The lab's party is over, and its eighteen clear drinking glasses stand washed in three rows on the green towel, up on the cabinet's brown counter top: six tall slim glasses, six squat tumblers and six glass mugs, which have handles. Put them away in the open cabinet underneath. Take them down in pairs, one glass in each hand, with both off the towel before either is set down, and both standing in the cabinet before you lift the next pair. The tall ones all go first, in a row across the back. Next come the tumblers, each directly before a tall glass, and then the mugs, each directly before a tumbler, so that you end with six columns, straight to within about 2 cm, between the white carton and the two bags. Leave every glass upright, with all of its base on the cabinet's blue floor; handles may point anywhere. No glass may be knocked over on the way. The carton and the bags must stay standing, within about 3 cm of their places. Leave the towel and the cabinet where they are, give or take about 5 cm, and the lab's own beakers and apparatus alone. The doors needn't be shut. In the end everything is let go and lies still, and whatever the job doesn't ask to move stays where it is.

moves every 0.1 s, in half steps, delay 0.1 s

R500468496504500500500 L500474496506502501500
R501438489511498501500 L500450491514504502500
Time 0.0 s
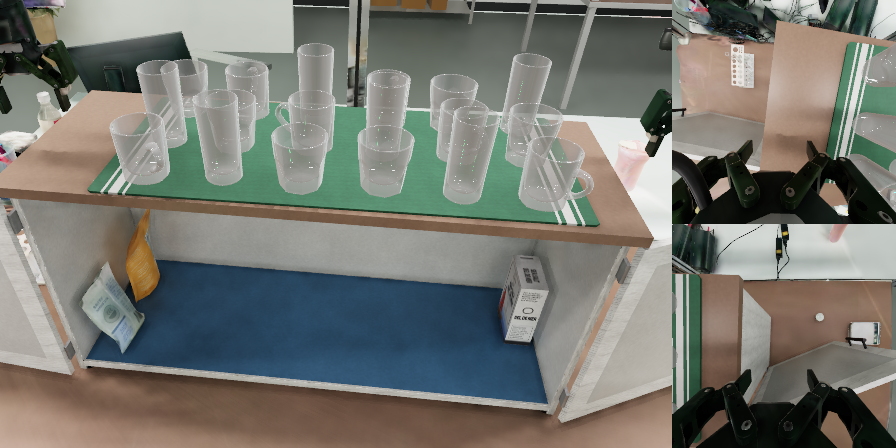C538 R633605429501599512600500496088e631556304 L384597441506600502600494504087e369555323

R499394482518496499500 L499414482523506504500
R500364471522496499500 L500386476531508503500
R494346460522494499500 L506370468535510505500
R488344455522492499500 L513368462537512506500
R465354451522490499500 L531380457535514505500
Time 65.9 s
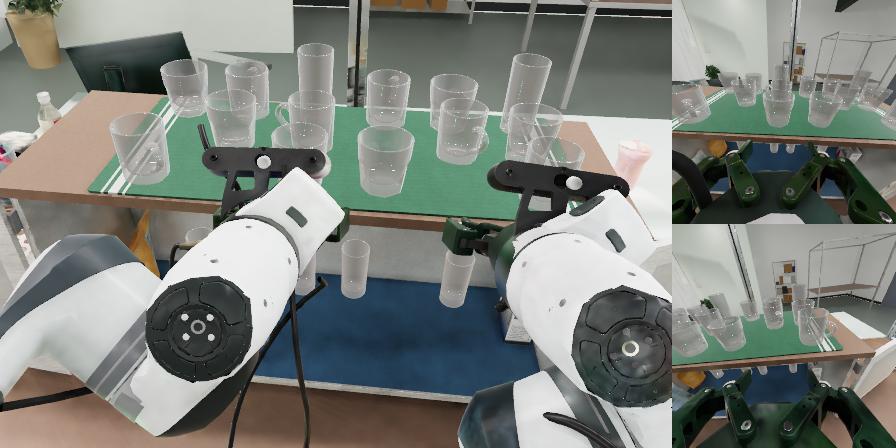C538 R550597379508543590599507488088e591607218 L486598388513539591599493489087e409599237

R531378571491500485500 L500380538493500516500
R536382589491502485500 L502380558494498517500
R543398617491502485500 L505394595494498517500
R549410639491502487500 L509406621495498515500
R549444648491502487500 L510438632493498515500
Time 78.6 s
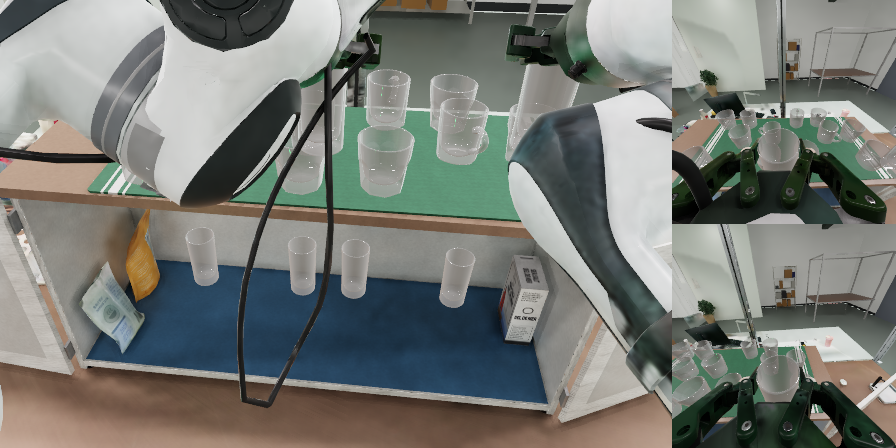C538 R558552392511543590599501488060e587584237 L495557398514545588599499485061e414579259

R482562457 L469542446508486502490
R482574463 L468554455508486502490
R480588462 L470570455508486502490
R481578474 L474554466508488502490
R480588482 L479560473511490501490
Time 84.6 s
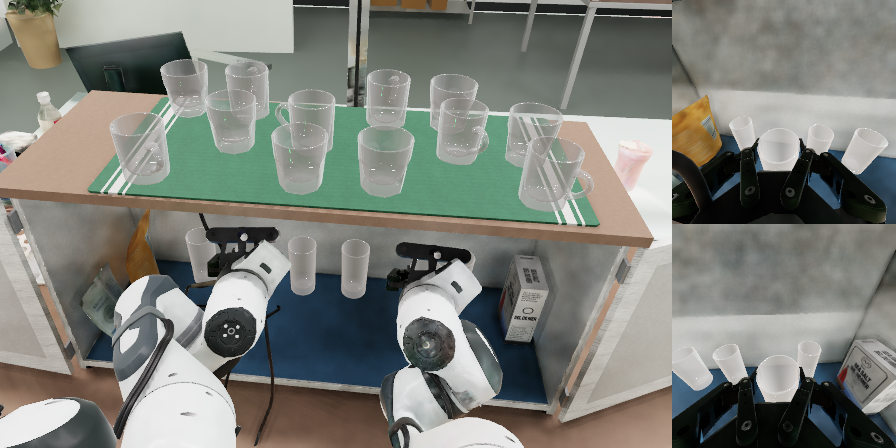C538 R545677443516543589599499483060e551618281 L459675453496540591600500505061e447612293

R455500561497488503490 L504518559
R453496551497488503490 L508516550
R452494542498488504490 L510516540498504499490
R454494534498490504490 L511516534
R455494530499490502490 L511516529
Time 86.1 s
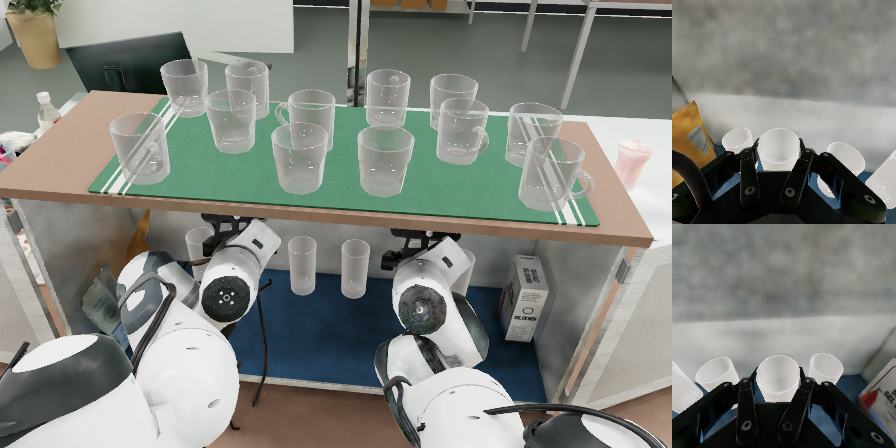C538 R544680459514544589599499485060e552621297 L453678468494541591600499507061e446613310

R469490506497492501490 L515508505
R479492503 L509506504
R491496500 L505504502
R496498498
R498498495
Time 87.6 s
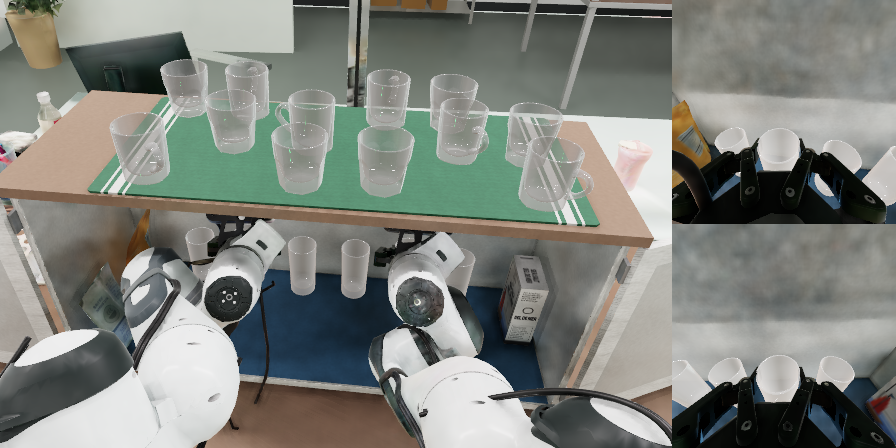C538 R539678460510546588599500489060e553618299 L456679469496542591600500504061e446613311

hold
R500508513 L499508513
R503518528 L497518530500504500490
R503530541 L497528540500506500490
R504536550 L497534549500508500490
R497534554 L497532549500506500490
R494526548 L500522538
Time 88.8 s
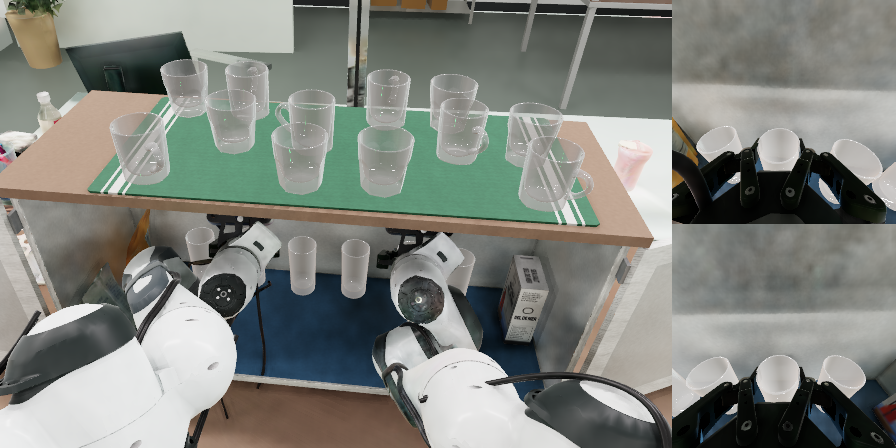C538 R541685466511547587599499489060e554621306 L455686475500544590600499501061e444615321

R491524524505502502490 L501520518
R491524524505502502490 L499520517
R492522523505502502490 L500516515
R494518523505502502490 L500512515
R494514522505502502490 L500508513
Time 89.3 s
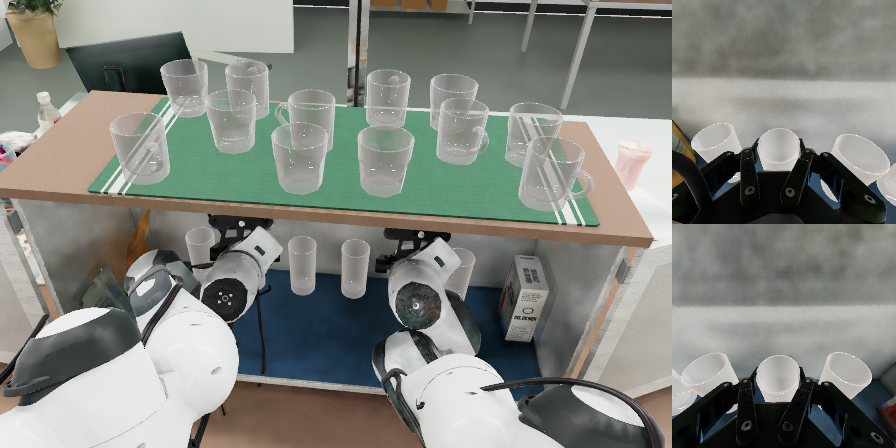C538 R541688466511547588599498489060e554624306 L455689476499544590600500500061e445617322

R494510522505502504490 L500504513
R493508521505502504490 L500504513
R493508521505502504490 L500502513
R494508517 L500502513
R498506514 L499502511
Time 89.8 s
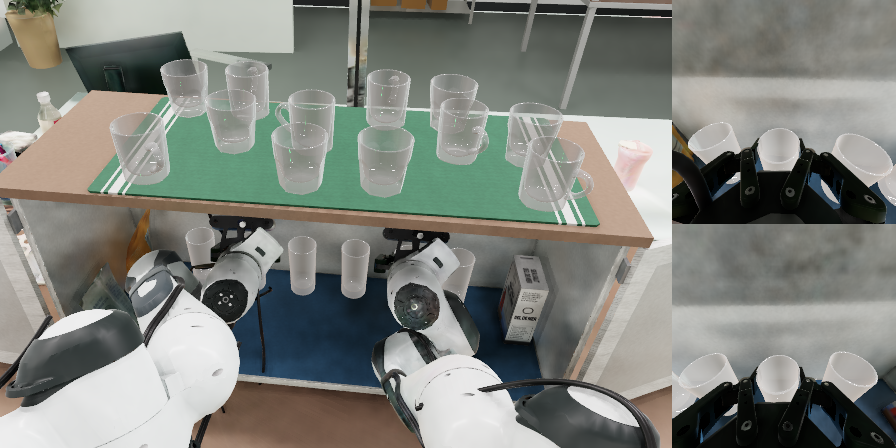C538 R540689467510546588599499489060e554625307 L455690476500543590600500500061e445619322

R500502509 L499500506
L499496502
L498496499
R502498495 L499496497
R502498495 L497496497
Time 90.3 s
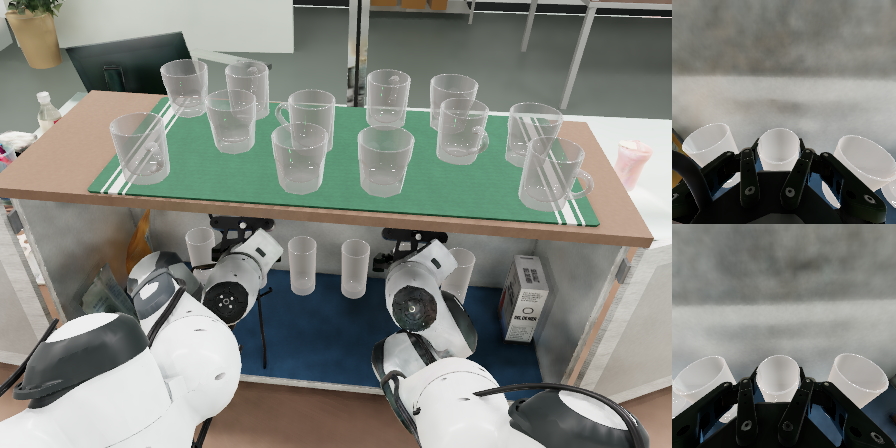C538 R540690469510545589599500488060e554629309 L456691478500542591600500500061e445621323

R502498495 L497496497
R502498495 L499496497
R502498495 L499496497
R501498494 L499498497
R501498494 L498498495
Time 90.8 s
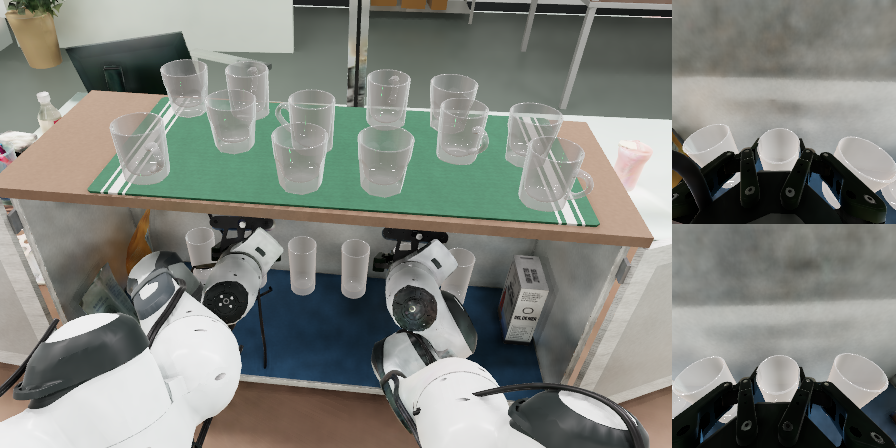C538 R540690469510545589599500488060e554629309 L456690478500542591600500500061e445621323

R501498494 L497500497
R502498495 L495500496
R503498497 L495502498
R503498497 L495502498
R505500498 L495502498
R503500497 L495502498
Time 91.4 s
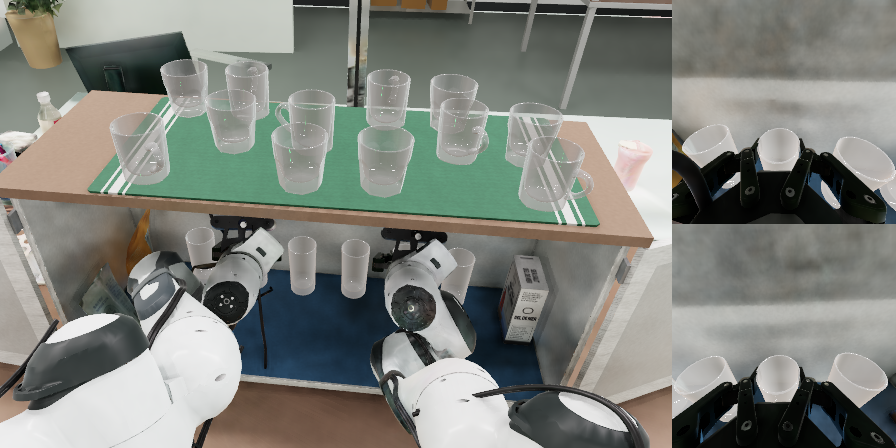C538 R540690469511545589599500488060e554629308 L456690478500542591600500500061e445621323

R503500497 L496500498
R502500496
hold
hold
hold
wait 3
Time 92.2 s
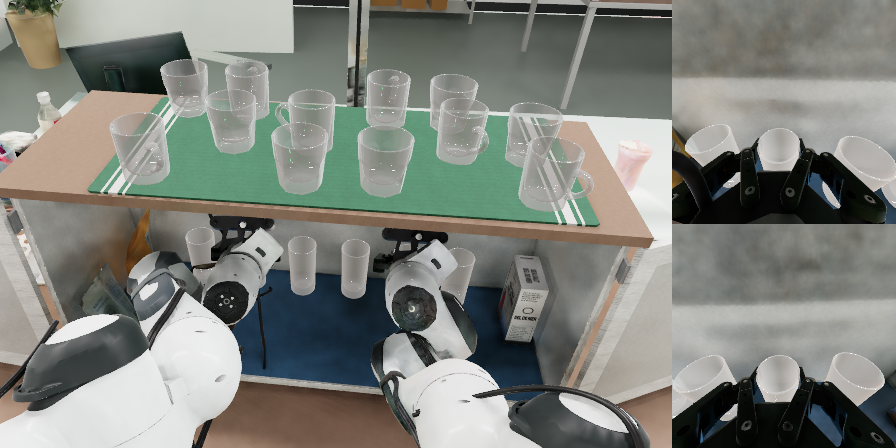C538 R540690469511545589599500488060e554628308 L455690477499542591600500500061e445621323

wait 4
R500502500500500500528 L501500498500502500527
R500502500500500500528 L501500498500502500527
R500502500500500500528 L501500498500502500527
R500502500500500500522 L501500498501502498522
R500502500500500500510 L502504496499502497509
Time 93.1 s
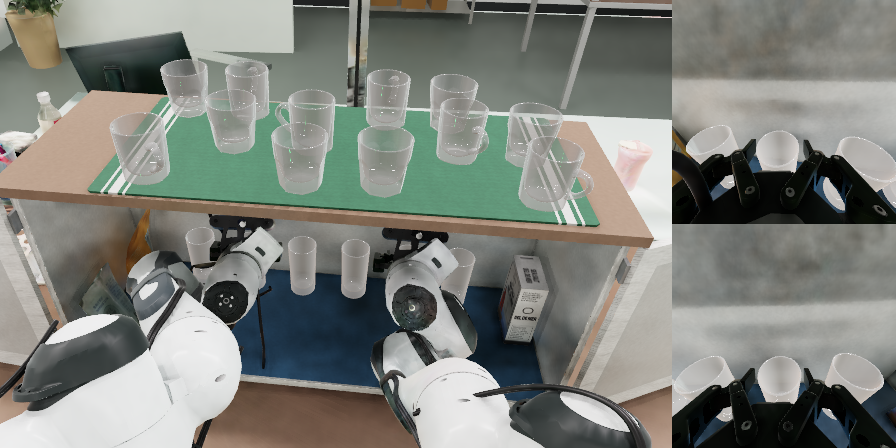C538 R540689469511545589599500488083e554628308 L455690478499542591600501500083e445621323

L502504496
L502506496
L502506496
L503506499
L502506501
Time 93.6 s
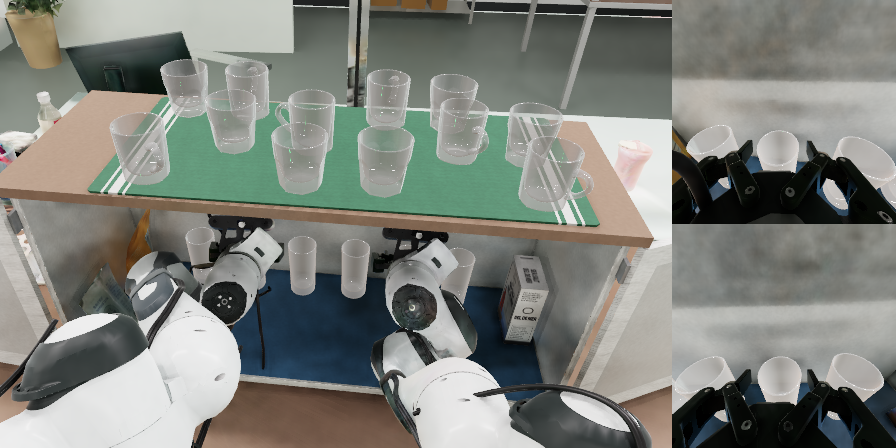C538 R540689469511545589599500488088e554628308 L455690477500542591600500500087e445620323

L501504503
L500502504
R499492488 L500486491
R497480477 L502472477
R493458457 L503452451
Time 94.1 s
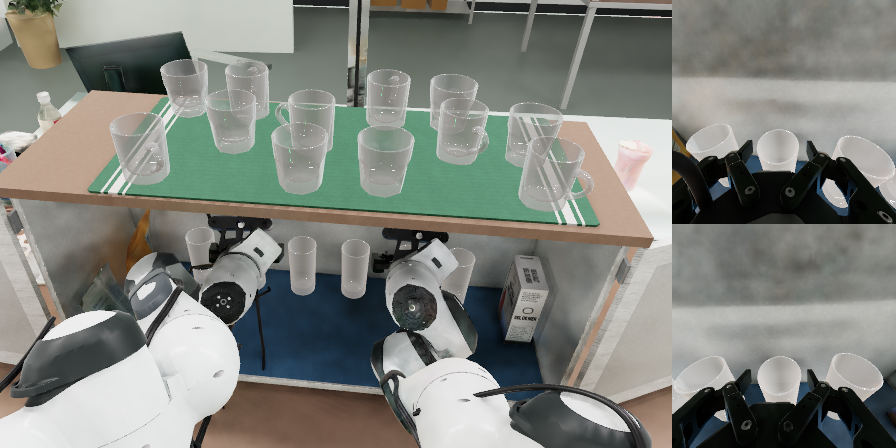C538 R540689468511545589599500488088e553627307 L455689477501542591600499500087e445619322

R492438441 L501436426
R489436427 L502440404
R490444416498498499500 L503448393498496504500
R492458413 L500460390498496504500
R499472434 L494474418498494504500
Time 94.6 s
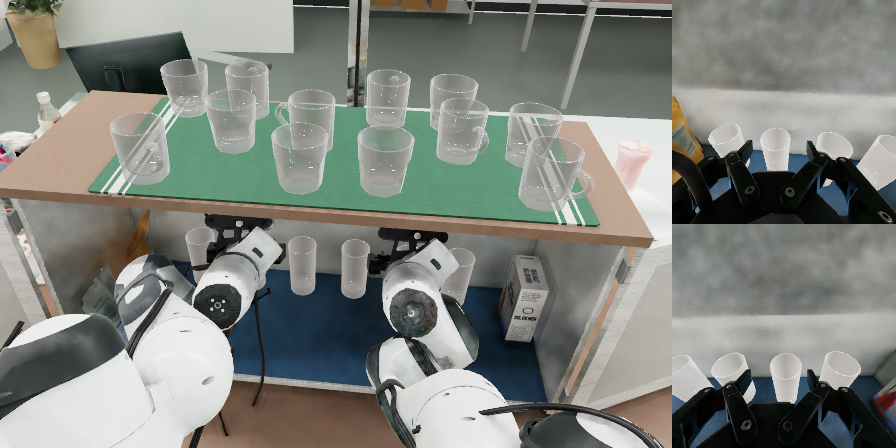C538 R537681459510544589599500489088e552622298 L457681467502542591600499498087e445610313

R499478436497498501500 L492478422499492502500
R495480434 L492478422499492502500
R490478425 L497474415499492502500
R489476438 L497476428498492499500
R487478432500496500500 L498474422498492499500
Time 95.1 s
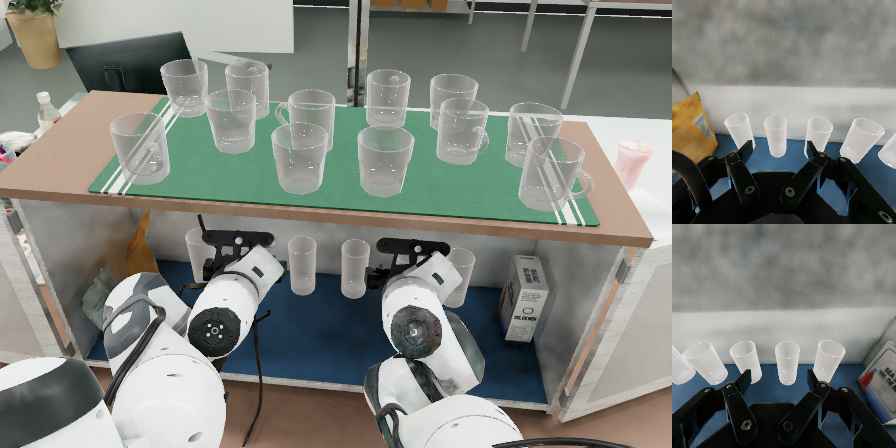C538 R534678445508546588600500491088e552616285 L459678449502544590600501498087e445606296

R486478430 L498474418498492499500
R485478423499498502500 L500472410499492497500
R489478438 L499474425499492497500
R489480433497498501500 L501472421499492497500
R488482431 L500472419500490496500
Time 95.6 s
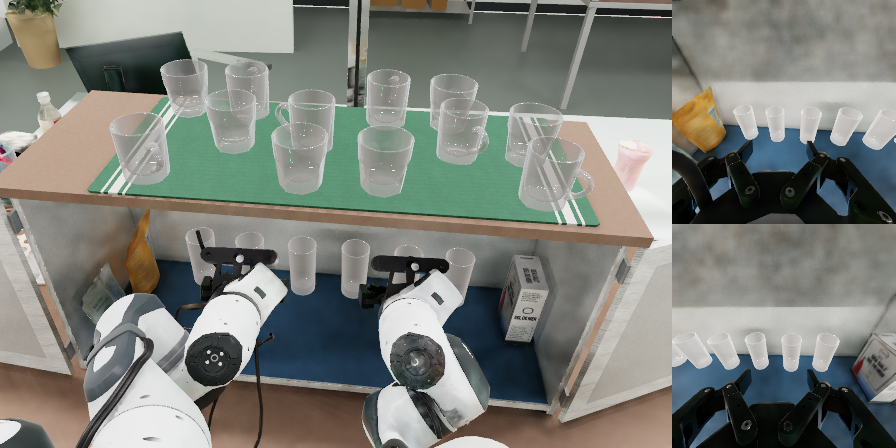C538 R531676431506546589600499494088e553613272 L461676434501545589600502498087e442604280

R485480423497498503500 L501468412500490496500
R487482437 L500470428502492495500
R484482433 L501466426502492495500
R486482430497500503500 L500462423504492495500
R482480424 L502458418504490495500
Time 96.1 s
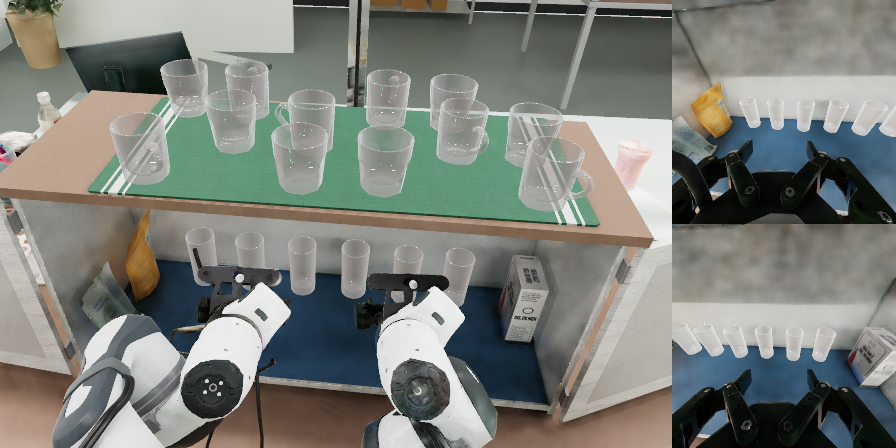C538 R528674418504547588600498497088e556611260 L463674419500548588600502499087e436602265

R484482438 L503458431504492495500
R483476435498500504500 L503446431506492496500
R483470435 L501436435507492494500
R481466430500500504500 L501426430507492494500
R485470442 L502432444507492494500
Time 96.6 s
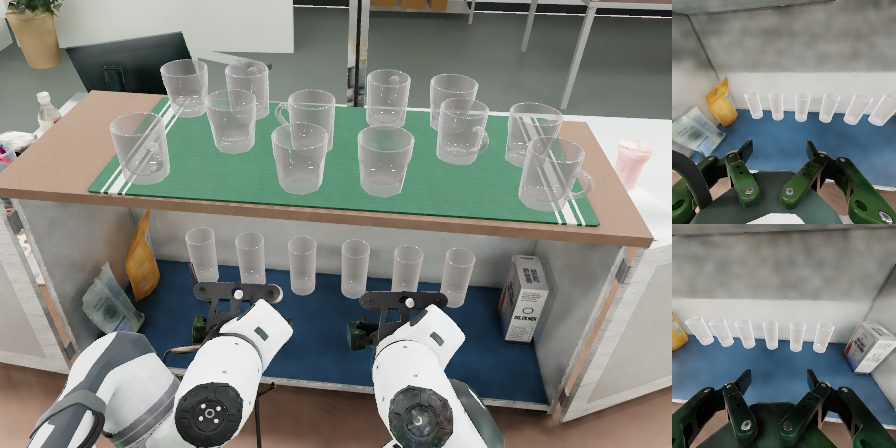C538 R524671405502549587600498499088e562610248 L464671405499552586600502499087e426601251

R481452432498500504500 L500406436505494494500
R477432421497500503500 L500380432502496495500
R473402420497500503500 L497348439500498496500
R470380420495498502500 L495328447498502499500
R476364443496498500500 L491320467496504500500
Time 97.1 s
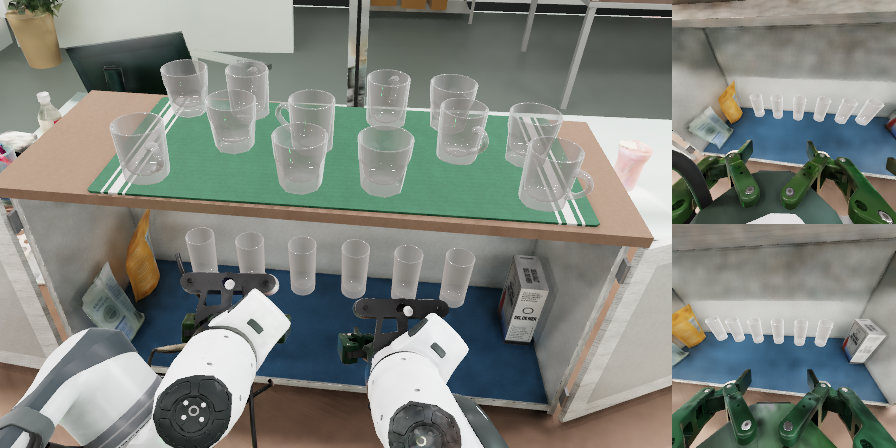C538 R519661391499552585600501501088e570607236 L465655394500555584600500500087e412597240

R484358464495500498500 L488320483496504500500
R488354488494500495500 L488322492493504501500
R486352502491500496500 L495324496491506500500
R478348510491498496500 L504324495489508499500
R476346513490498498500 L507324494487508499500
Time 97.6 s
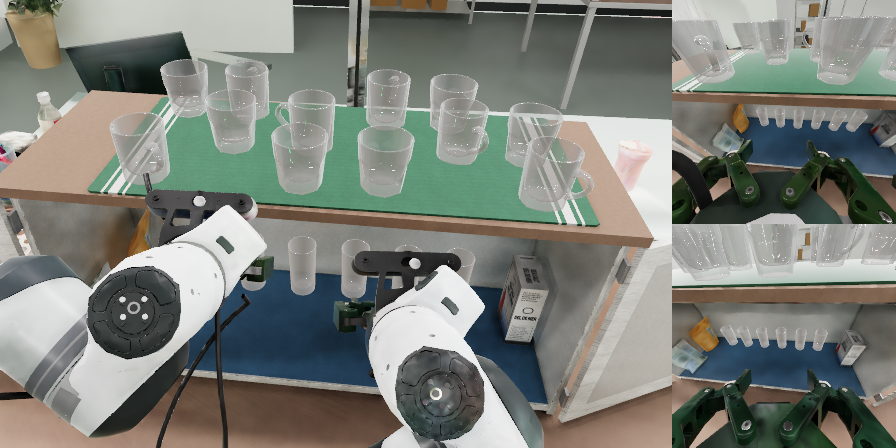C538 R518636384498556583600501501088e579601230 L460625392503559581600501496087e400590237

R474346513490498498500 L507324499485508500500
R474344514490498498500 L507322503485510500500
R476340518491498496500 L506326525487510500500
R478336523491500496500 L503330547487510500500
R483350527494500495500 L502362569489506499500
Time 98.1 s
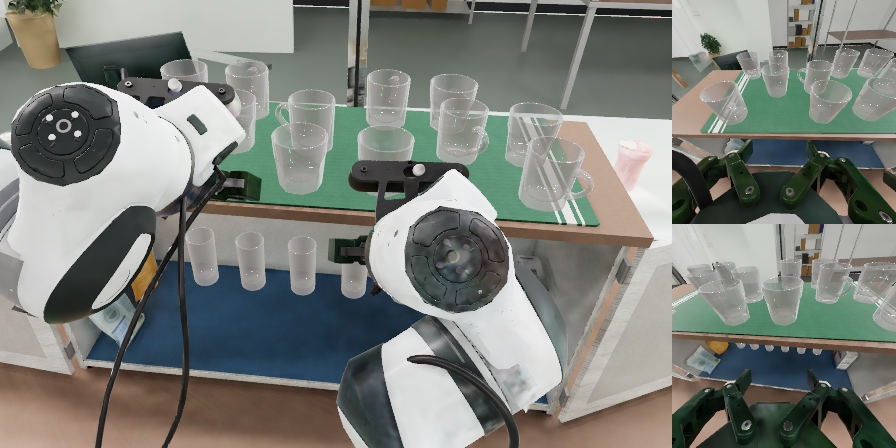C538 R515611384497562578600502503088e582591235 L459597395507565575600500490087e396580244

R486364531495498496500 L501390580491504500500
R490376533 L502410582494504499500
R494404528 L505430557
R501410536501498494500 L507440556
R506412545501496494500 L509448557
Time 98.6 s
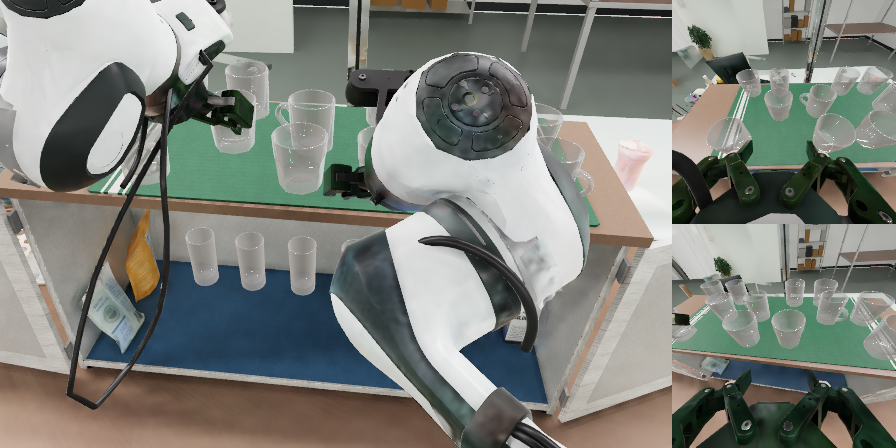C538 R514593387495566575600503505088e582583243 L456585410510570571599499487087e398568259

R512412552501496494500 L509452561503502503500e501468564
R512416550501496494500 L510454560e500472562
R513430548502496496500 L513454554
R513444543502496495500 L513456548506502501500
R513456539504498495500 L513456539507502499500
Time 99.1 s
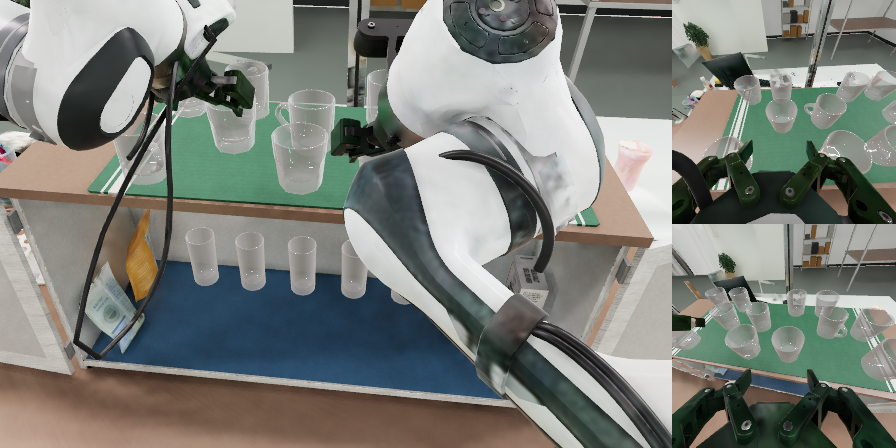C538 R515584394491568573600502509088e583576251 L455584422510572569599499486087e398562271

R511462534505498494500 L513454530506500501500
R508464530507500494500 L512454523508500502500
R506462531507500494500 L511454518508500502500
R504462530509500495500 L510454518508500502500
R503462532509500495500 L510454518508500502500
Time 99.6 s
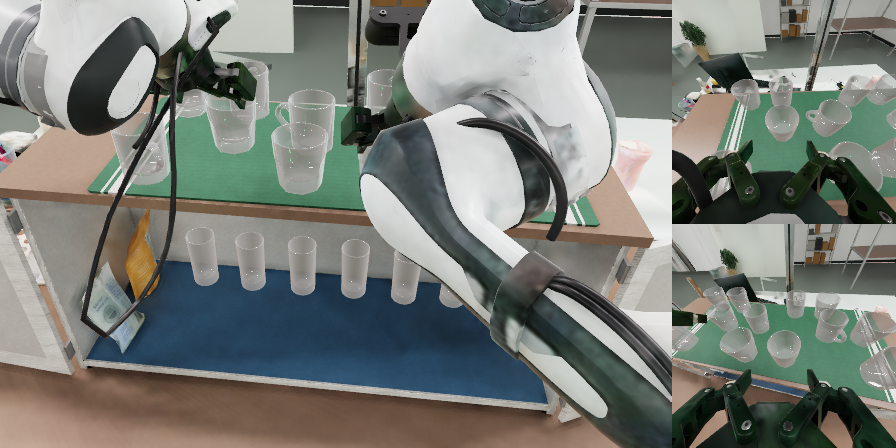C538 R518583398490570571599502512088e584574255 L455584428511572569599499485087e398560277

R502462534509498495500 L509454519508500502500
R501462531511498496500 L511454514508500502500
R499462526511500496500 L512454508508500502500
R496462523511500496500 L512454503508498502500
R496464518511502496500 L511454501508498502500
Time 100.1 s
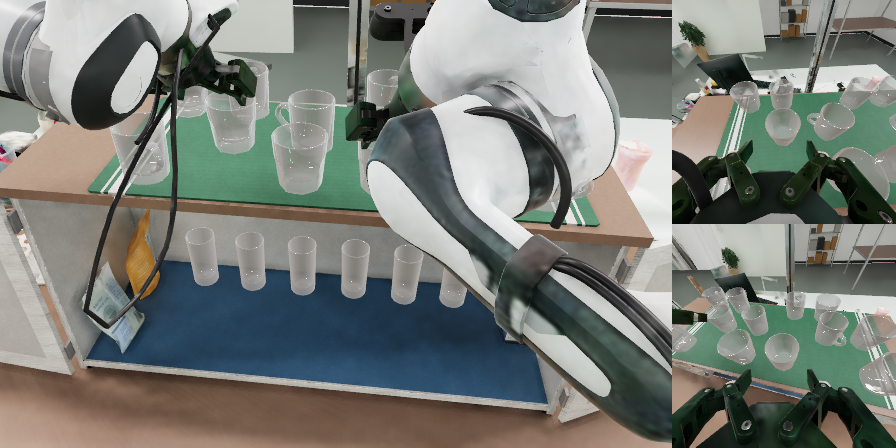C538 R519583400489570570599502513088e585573256 L455585431512572569599499485087e398560279

R496464518511502496500 L509454500508498502500
R496464518511502496500 L507462499506498501500
R497468516508502497500 L502476496
R497478512 L498490495
R499488506 L495500496
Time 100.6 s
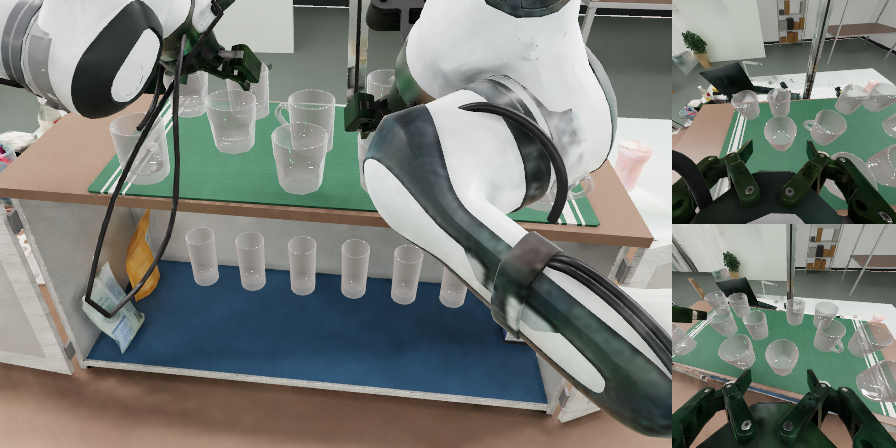C538 R518579402491567573599499513088e584573257 L457578432512569571599500483087e398559279

R499498502 L495504496
L495504496
R499504497 L497502497
R499502497
R501502498
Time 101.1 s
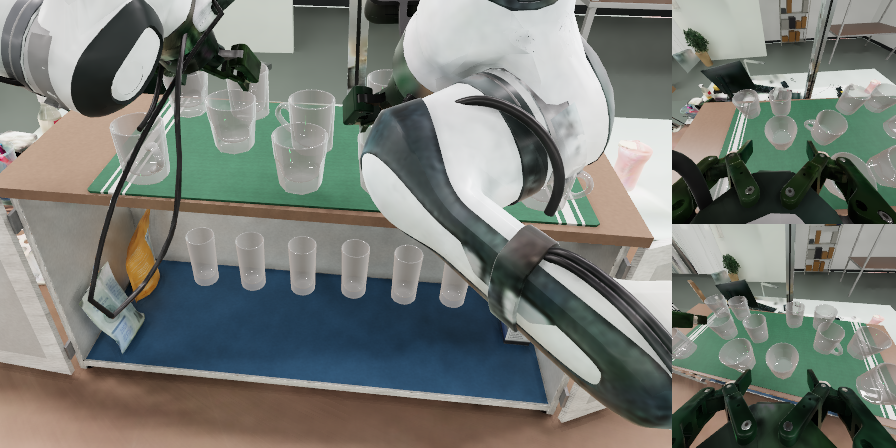C538 R518578403491567574599500513088e584572258 L457579431511570571599500485087e398560279

hold
hold
hold
hold
hold
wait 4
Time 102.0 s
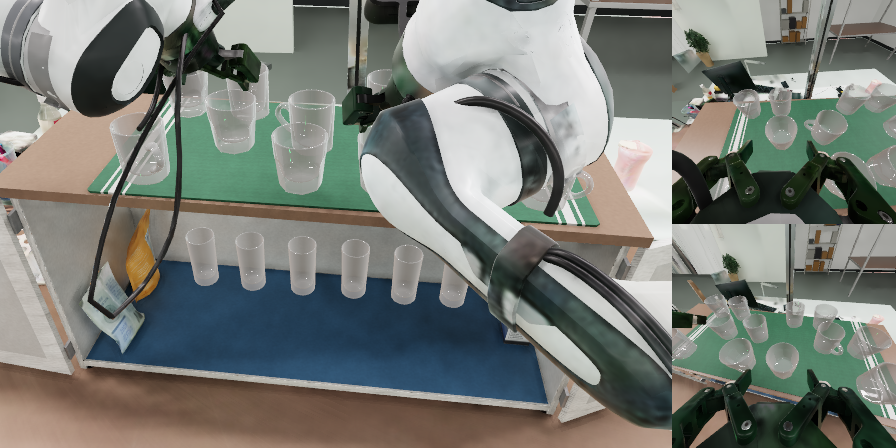C538 R518578403491567574599500512088e584572259 L457579431511570571599500485087e399560279

hold
R500518515 L501518516
R497534531 L505536533
R495552550 L507552552
R493556563 L512558560
R495544555 L515546553502504496500
R495538548 L518540548501506494500
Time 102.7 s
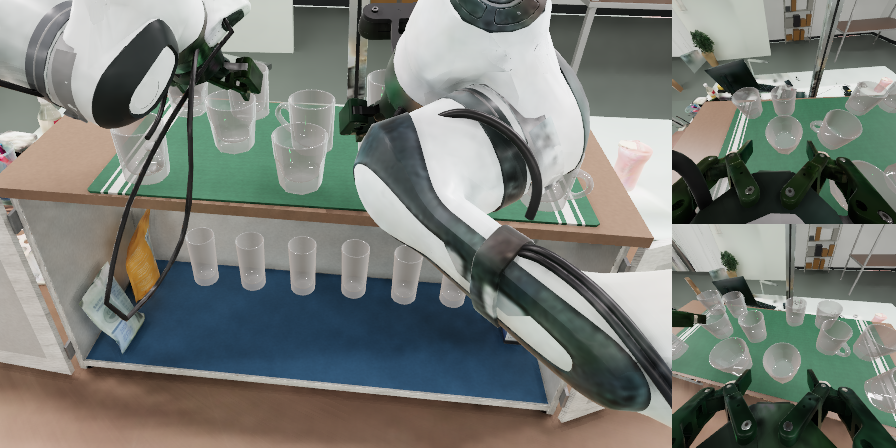C538 R517585408492568573599499512088e582573262 L456585437507570571599503488087e401560283

R495532540 L520532542502506492500
R493530534 L519528540502506492500
R495522526 L519520531501506494500
R495520524 L519516526501506494500
R494518522 L518512524501506494500
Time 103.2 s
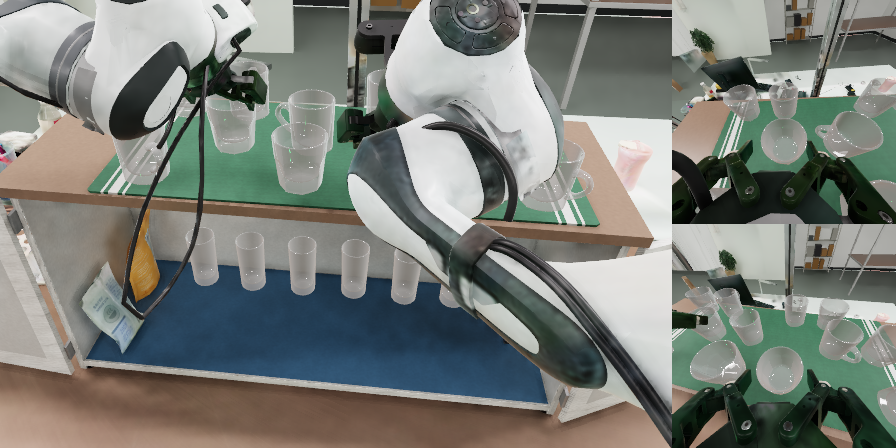C538 R517590414492568573599499512088e580573266 L456592443506570571599503488087e402560288

R494518523 L520510523502508492500
R495518524 L519508522502508492500
R495514520 L518506519502506492500
R495514520 L518506519501506494500
R495514520 L517506521501506494500
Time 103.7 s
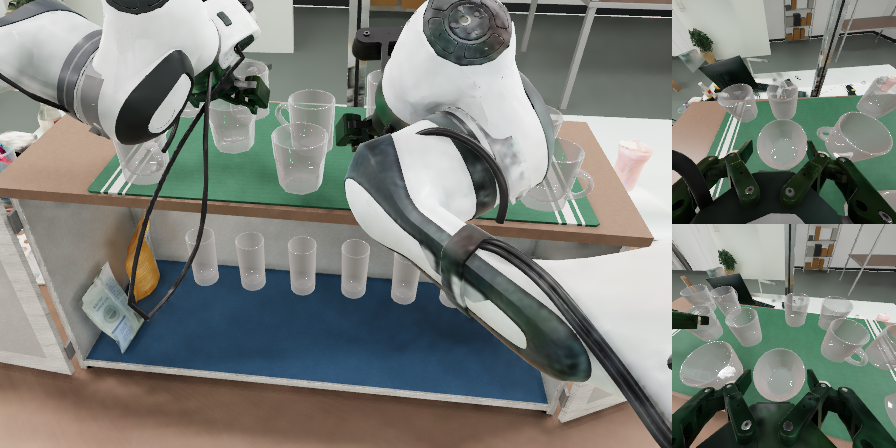C538 R517593417492568573599498512088e580573268 L457594445507570571599503488087e403559290

R494512517 L516504518501506494500
R495510515 L518498515502506492500
R497506512 L517492512502506492500
R495504511 L517490510502506492500
R496502509 L517490510502506492500
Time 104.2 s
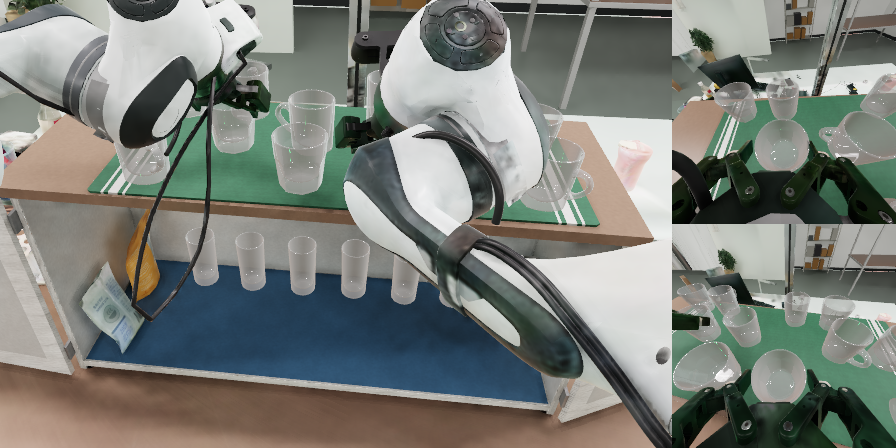C538 R517594418493568573599498512088e579573268 L457596446506570571599503488087e403559292

R496504509 L517490510502508492500
R497504507 L515492507499506493500
R498504505 L512496503498506495500
R497504503 L509498500
R498502499 L508500497
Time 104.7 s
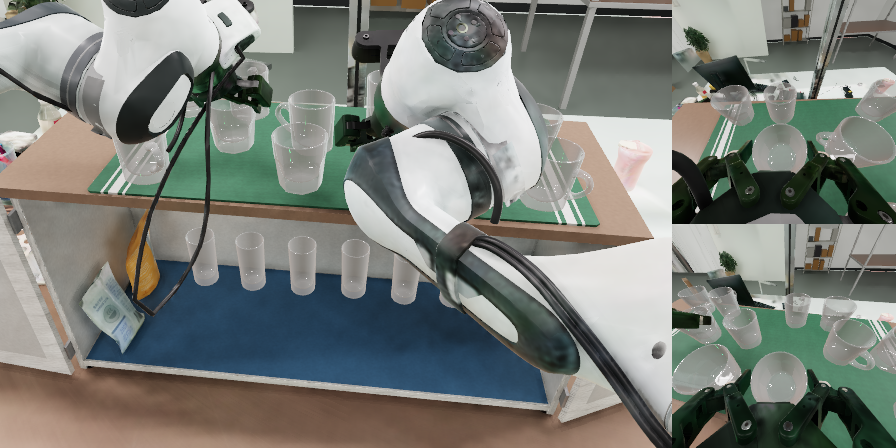C538 R516594419492567574599500512088e579573269 L458595448510569571599500486087e401558294

L504500495
L502500495
L500500496
hold
L496500498
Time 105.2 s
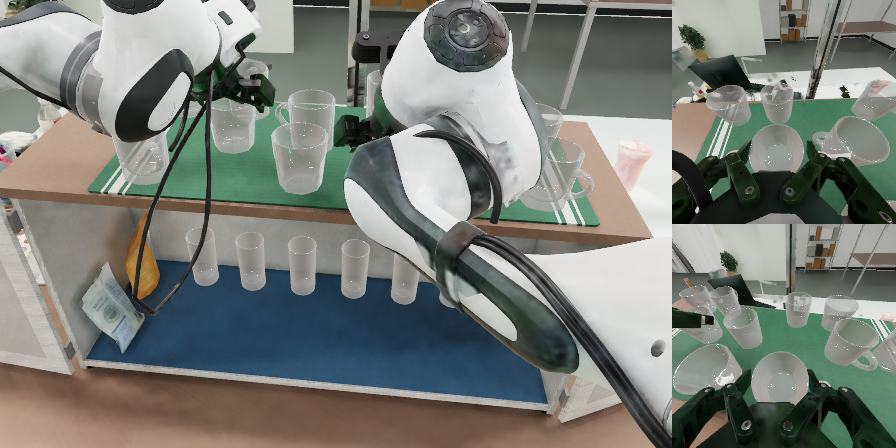C538 R516594419491567573599500512088e579573269 L459595448512570571599499485087e400558295

L496500498
L496500498
L496500498
L496500498
L496500498
L496500498
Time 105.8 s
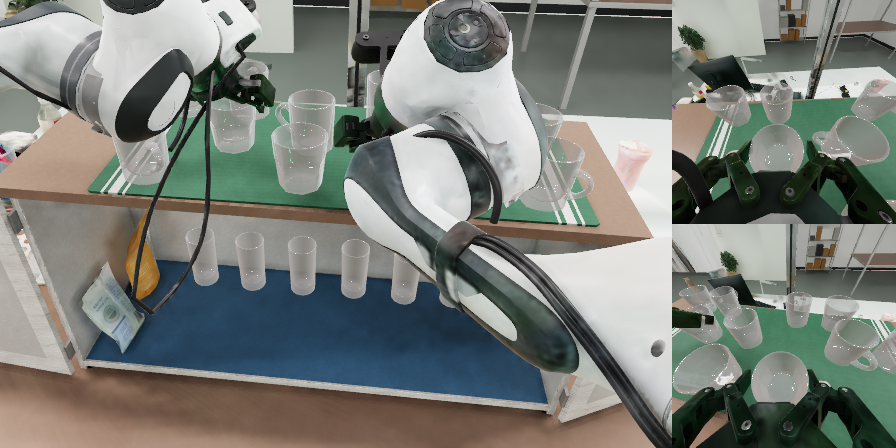C538 R516595419491567573599500513088e579573269 L460595448512570571599499484087e400558295

R503500499500500500460 L496500498502498501460
R503500499500500500460 L496500498502498501460
R503500499500500500460 L494500499502498501460
R501500498500500500460 L496502498500498500460
R501500498500500500460 L496502500500498500460
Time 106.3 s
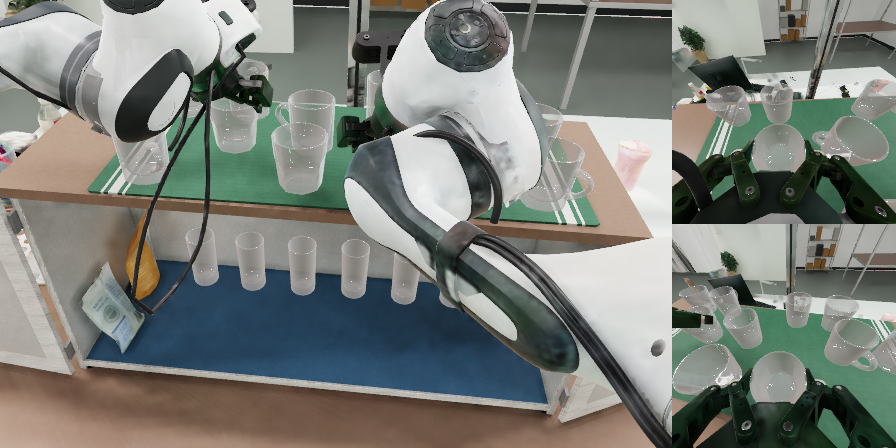C538 R516595419491567573599500513080e579573269 L459595448512570571599500484079e400558295

R501500498500500500460 L496502500500498500460
L496502500
L496502500
L496502500
hold
R501482494 L497480492
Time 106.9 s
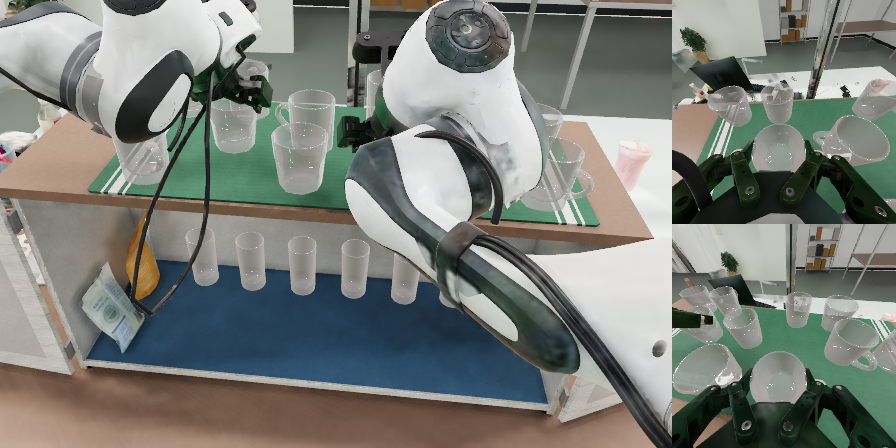C538 R516595419490567573599500513080e579573269 L459595448511569571599500484079e400558294

R501464487 L498456481
R496442470 L496430450500496500490
R492422455 L500408423501494498490
R485424441 L505414403501492498490
R481434432 L507430398501492498490
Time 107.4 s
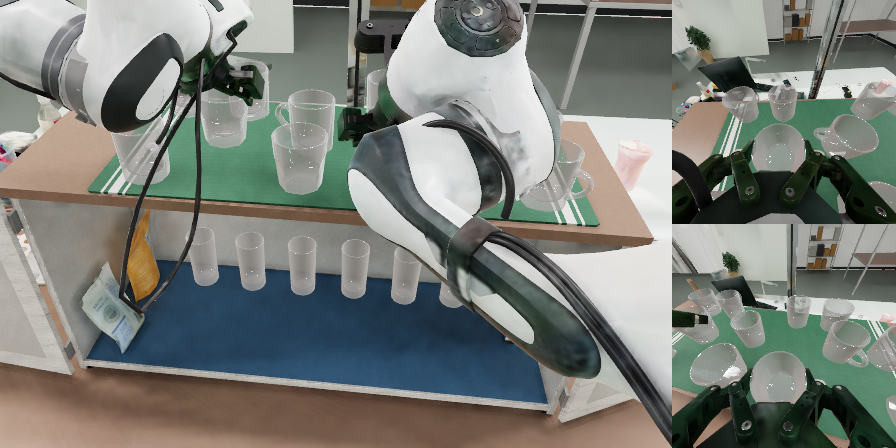C538 R516589415489567573599501514080e581573266 L456588441509570571599500487079e399558288

R481448430 L505452397503492499490
R488462448502506496490 L501474426501492498490
R492474450504510495490 L494492427501490498490
R494482447504512495490 L491502423499490497490
R491488439506512496490 L492506413497490497490
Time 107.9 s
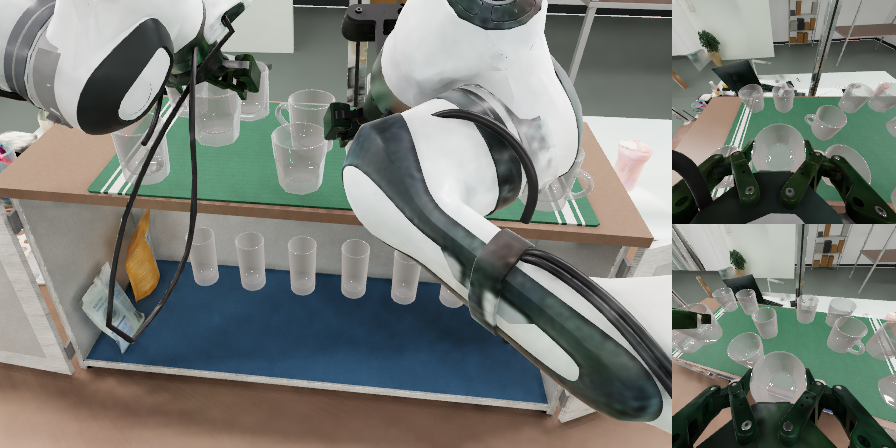C538 R511583402486569571598502517080e584572260 L457579424505569572600501492079e400563272

R496488450506512496490 L496504428497492497490
R499500449506512496490 L496506423499492497490
R501512450506514496490 L495510421499490497490
R499520445505514498490 L494514412498490499490
R502516457505514498490 L495514429498492499490
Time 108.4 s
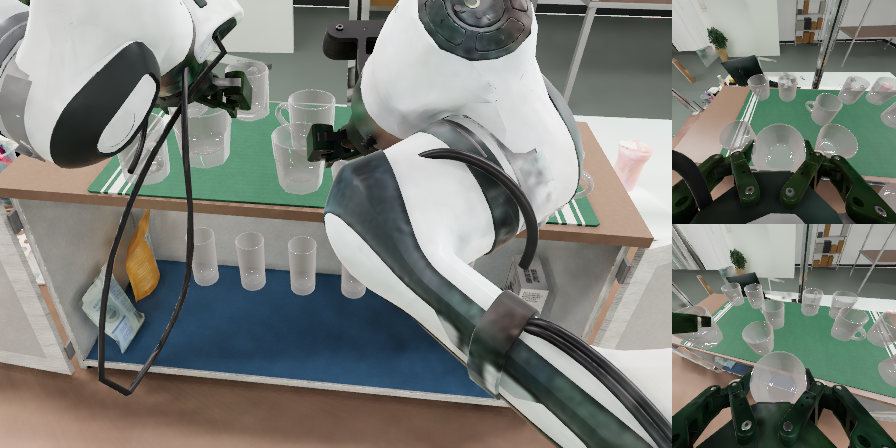C538 R506585391487569571599501517080e584575253 L455579409502569572600500498079e399568260

R505526460505514498490 L495524429498492499490
R507538466505514498490 L493536429498490499490
R505550465505514498490 L492548422498490499490
R505538476505512498490 L495540438498492499490
R503546484507512499490 L493554448498492499490
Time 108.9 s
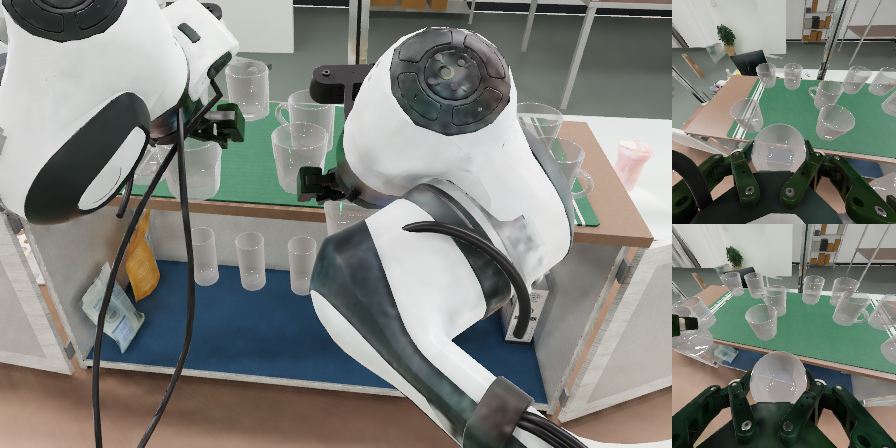C538 R505592382489569571599500514080e584579246 L454583395497569572600500503079e398576249

R501554494506512501490 L491568456498492499490
R499566497506512501490 L490586458498492499490
R498552504508512502490 L496574470498494499490
R499554506508510502490 L499580482500494500490
R499558511508510502490 L501584494
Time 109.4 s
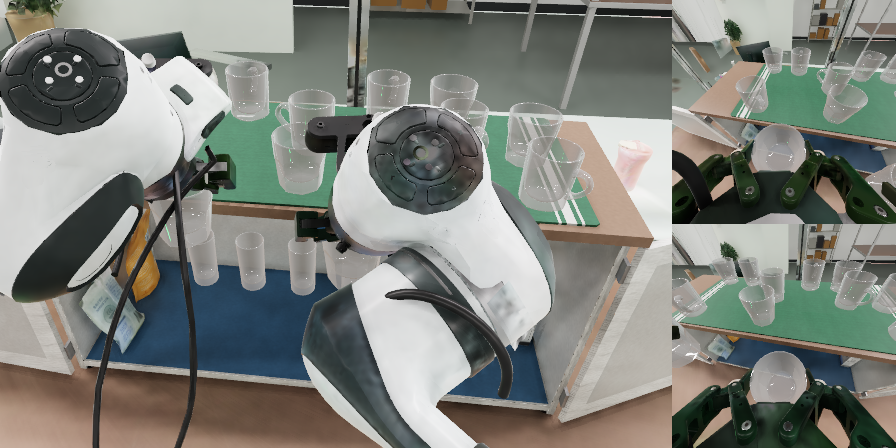C538 R504603379492570571599500512080e584582242 L452593386494570571600500508079e395582241

R501566512508510502490 L504596502502496501490
R501554512508510502490 L505580504
R502554514508510502490 L506582507
R501558516508510502490 L507584510
R501566518506512501490 L508594512503500499490
